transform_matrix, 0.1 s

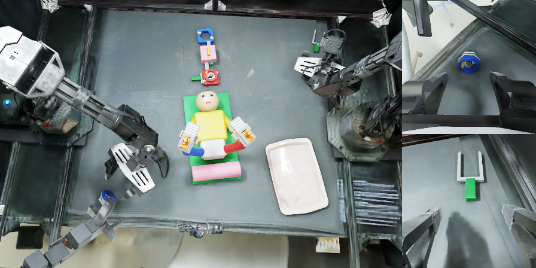R 256 -350 29, 84 -20 -51, -22 -97 1, 68. L -218 258 63, -43 48 -77, 75 67 0, 66. Camera -292 25 909, 28 0 -96, 5 -100 1
right matrix: 0.500 -0.225 0.836 0.256 -0.107 -0.974 -0.198 -0.350 0.860 0.009 -0.511 0.029; gripper: 0.068
left matrix: -0.511 0.745 -0.429 -0.218 0.570 0.667 0.480 0.258 0.644 0.001 -0.765 0.063; gripper: 0.066

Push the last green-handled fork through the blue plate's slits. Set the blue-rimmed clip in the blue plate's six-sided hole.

right matrix: 0.497 -0.229 0.837 0.271 -0.103 -0.973 -0.206 -0.357 0.862 0.016 -0.507 0.025; gripper: 0.033
left matrix: -0.502 0.754 -0.423 -0.228 0.578 0.656 0.485 0.266 0.643 -0.001 -0.766 0.053
